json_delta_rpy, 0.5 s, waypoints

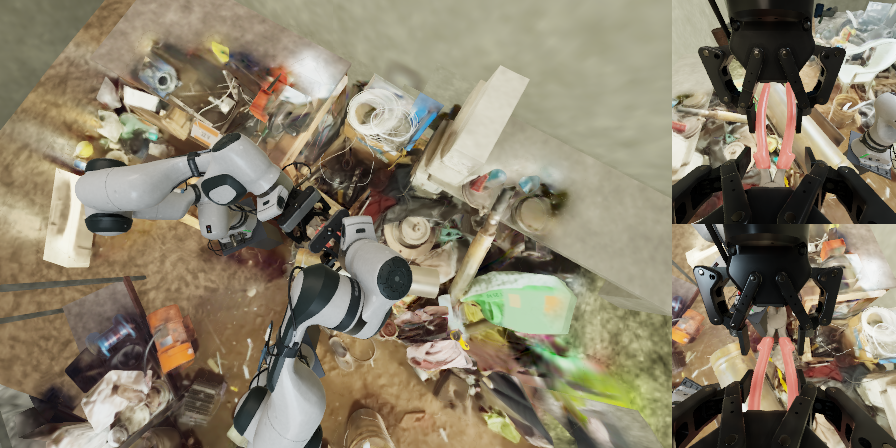R 364 35 620, -17 36 -92, 91 43 0, 59. L 344 68 611, 31 -67 -67, -91 -42 0, 72. Camera 346 -29 1394, 6 13 -99, 91 -41 0

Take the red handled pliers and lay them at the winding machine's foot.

{"right": {"position": {"x": -0.2, "y": 0.2, "z": 0.0}, "grip": 0.21}, "left": {"position": {"x": 0.0, "y": 2.5, "z": 1.1}, "rotation": {"roll": -0.2, "pitch": 0.1, "yaw": 0.1}}}
